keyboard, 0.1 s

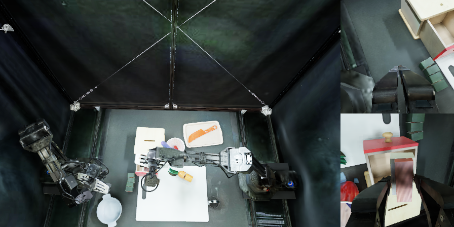R -94 1061 249, -28 96 1, -96 -28 7, 35. L -294 1071 217, 30 66 69, 92 0 -40, 0. Camera 1232, 1 90 44, 100 -1 0

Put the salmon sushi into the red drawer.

R> a3 f2 w2 x35
